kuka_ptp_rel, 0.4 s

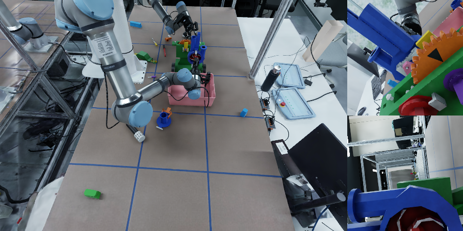R joints 42 -65 89 -152 244 307, 513 -102 210, 3 100 1, -13 1 -99, 35. L joints -39 -110 -85 -188 -103 31, 505 146 234, 37 -86 -34, -65 1 -76, 45. Camera 420 -1132 1012, -3 57 -82, 100 5 0

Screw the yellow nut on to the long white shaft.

R: PTP_REL {A1 -0.07, A2 -0.10, A3 0.08, A4 0.15, A5 0.13, A6 -36.76}
R: GRIP(34.4)
L: GRIP(45.3)
